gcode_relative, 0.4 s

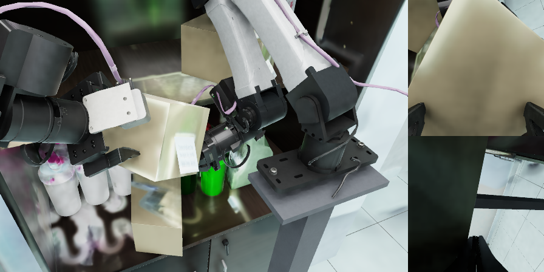R 164 -111 388, -2 95 -31, 23 -30 -93, 0. L 143 -31 518, 38 -75 -55, -81 2 -59, 85. Camera -287 29 830, 72 -33 -61, -40 -92 3

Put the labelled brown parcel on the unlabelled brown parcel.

T1 G91 G1 X-0.2 Y-0.3 Z-0.4 A0.2 B0.0 C-0.3 S0.0
T2 G91 G1 X-0.4 Y0.0 Z-0.2 A0.0 B0.0 C0.0 S84.5
